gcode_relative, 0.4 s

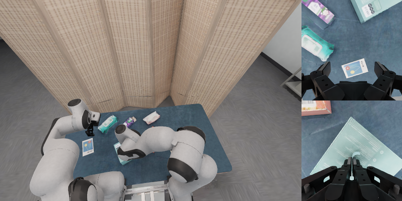R 266 140 131, -1 -2 -100, -90 44 0, 2. L 357 379 295, -2 1 -100, -100 2 2, 85. Camera -78 -17 1147, 63 -4 -77, -6 -100 1

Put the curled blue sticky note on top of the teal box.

T1 G91 G1 X0.1 Y0.0 Z1.0 A0.0 B0.0 C-0.2 S0.3
T2 G91 G1 X0.0 Y0.4 Z0.2
